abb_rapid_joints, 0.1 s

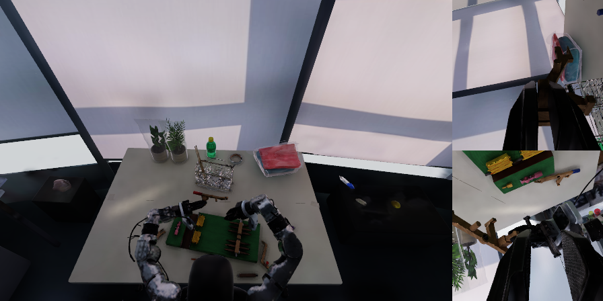R joints -104 -60 69 16 -101 -62 -57, 306 -40 253, 2 74 -68, -89 32 32, 24. L joints -66 49 -39 50 52 -68 20, 377 62 213, 37 -93 -5, 16 12 -98, 9. Camera -104 -17 1073, 69 -1 -73, 2 -100 3
T_ROB_R: MoveAbsJ [-103.8,-60.4,69.0,16.5,-100.9,-62.5,-56.6], vmax, fine, tool0;
T_ROB_R: g_MoveTo 24.0;
T_ROB_L: MoveAbsJ [-66.1,49.1,-39.0,49.7,51.7,-68.2,20.4], vmax, fine, tool0;
T_ROB_L: g_MoveTo 8.8;

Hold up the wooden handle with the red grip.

T_ROB_R: g_MoveTo 25.2;
T_ROB_L: MoveAbsJ [-74.6,48.5,-44.9,52.8,66.8,-74.1,30.9], vmax, fine, tool0;
T_ROB_L: g_MoveTo 0.0;
